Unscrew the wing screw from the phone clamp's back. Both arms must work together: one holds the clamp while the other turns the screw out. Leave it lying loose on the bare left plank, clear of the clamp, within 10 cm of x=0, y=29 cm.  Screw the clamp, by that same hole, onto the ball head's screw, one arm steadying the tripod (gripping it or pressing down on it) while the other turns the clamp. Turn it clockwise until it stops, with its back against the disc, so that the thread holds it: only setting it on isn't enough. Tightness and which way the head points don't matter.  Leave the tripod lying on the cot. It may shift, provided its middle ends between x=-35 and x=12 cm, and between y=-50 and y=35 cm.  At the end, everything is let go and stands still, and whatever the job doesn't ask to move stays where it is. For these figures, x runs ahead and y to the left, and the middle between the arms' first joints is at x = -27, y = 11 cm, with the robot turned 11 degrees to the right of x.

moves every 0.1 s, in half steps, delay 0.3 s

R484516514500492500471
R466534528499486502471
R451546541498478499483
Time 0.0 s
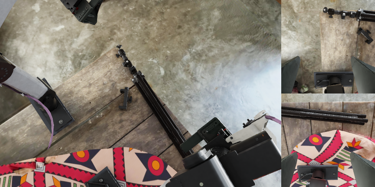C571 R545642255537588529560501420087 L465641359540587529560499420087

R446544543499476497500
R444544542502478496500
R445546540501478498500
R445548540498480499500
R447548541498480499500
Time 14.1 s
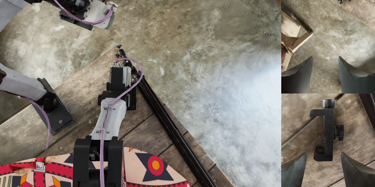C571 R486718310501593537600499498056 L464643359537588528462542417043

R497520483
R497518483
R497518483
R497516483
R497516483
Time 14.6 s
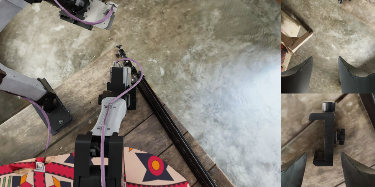C571 R486719311501593537600499498056 L464643359537588528462542417043

R496512485
R497508492
R499504497
hold
hold
hold
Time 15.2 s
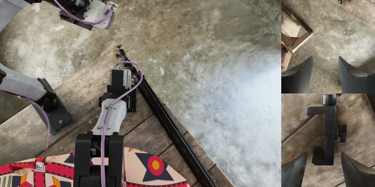C571 R486722309501593536600500498056 L464643359537588528462542417043

R500500500499500502460
R498500499499500502460
R500500500499500502460
R500500500499500502470
R500500500500500500470
R500500500500500500470
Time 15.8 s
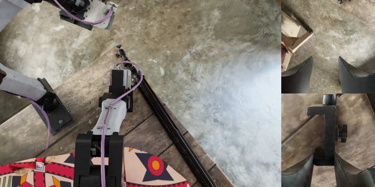C571 R486722309501593536600500498032 L464643359537588528462542417043

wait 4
R500478500
R500456500
R502430505511496501490
R506406516527494500490
R509400527544488497490
R514412518549484495490
R523436507549482495490
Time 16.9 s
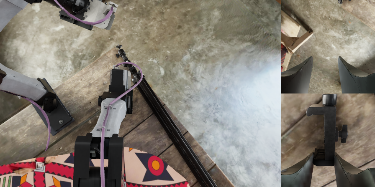C571 R485719306500594533600501499032 L464643359537588528462542417043

R530446503546482496490
R534450503545480495490 L500500500514530511500
R535452506547478494490 L500500500528562520500
R535458506547476494490 L498502499541588531500
R534464503547476494490 L495510496546602538500
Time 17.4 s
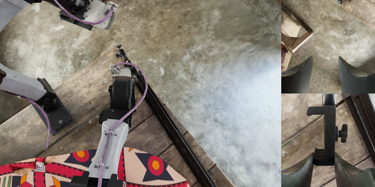C571 R489706310496579561600499508032 L464643359537588528462542418043

R534470503547474494490 L511526483530584535500
R532474502546474496490 L524540469513564528500
R528478502545474495490 L535556455497548525500
R520486501539474497490 L538564445489540523500
R509500495527478500490 L533562450487530522500
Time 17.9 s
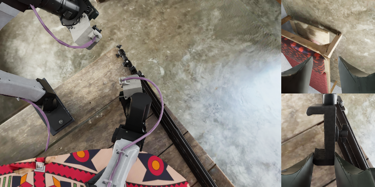C571 R499702312491555583598492516032 L466641358540587528425549456043

R509502495525478499490 L533568447484528523500
R516496499531478500490 L533572441481528524500
R514496498527482500490 L526568446482524523500
R499502493519478469490 L527568444482526523500
R487498494520474436490 L530570439482528523500
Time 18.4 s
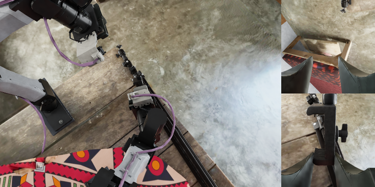C571 R507699314482528594595482524032 L475649348536592515411539476043

R495492497520478427490 L525566443482526523500
R500492500521478415490 L525568443482526523500
R499492502525476403490 L527570440482528523500
R501490503523480411490 L524566443485526522500
R504494502523480407490 L526568442484528523500
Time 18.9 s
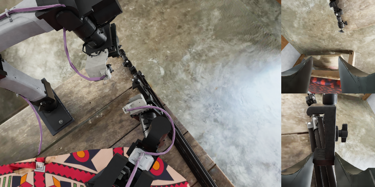C571 R507701313477524594585457531032 L482656339530595503406530487043

R507492504527480400490 L529570441482530523500
R505492503524484409490 L526564446483526521500
R504494502522484409490 L525562448488520516500
R505490503522486413490 L524558451490516511500
R505492503520486418490 L517560452492512512500
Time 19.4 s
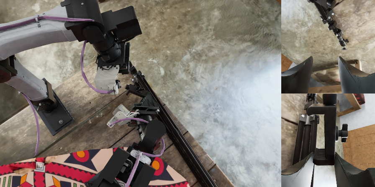C571 R507700313475523594543416532032 L490666329519598490402519501043

R504492502517490433490 L503560462493510514500
R504490502511494454490 L496558471493506514500
R504492502507498472490 L494556479496502513500
R504492502505500485490 L491554482496502513500
R504494500502502492490 L488552483496500513500
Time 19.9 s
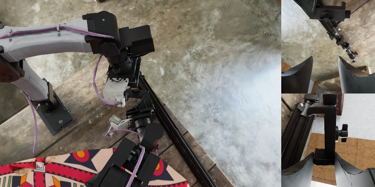C571 R507700313475523594497403523032 L496673321516597485402518511043

R504494500503502495490 L487548485496500513500
R504492502 L486546484496500513500
R504494502 L486546482496500513500
R504494500 L486546484496500513500
R502494501 L485542486496500513500
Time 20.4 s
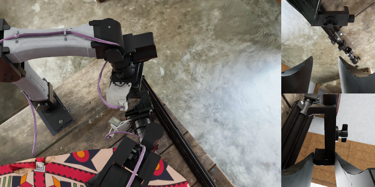C571 R507700313475523594489403521032 L498678320516597484402518512043

R500496500 L484538488496498513500
R500494500 L483532489497498512500
R500496500 L481532489497498512500
L481530489497500512500
L481530489497500512500
